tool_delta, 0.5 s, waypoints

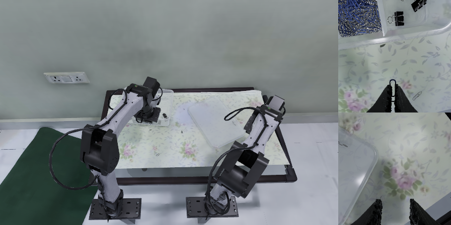R 363 802 429, 20 95 26, 80 -1 -60, 30. L -99 802 499, 6 99 16, 96 -2 -27, 6. Camera 938, -1 83 56, 100 2 0

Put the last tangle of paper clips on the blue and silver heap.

R500500500500500500501 L564451531505503489497
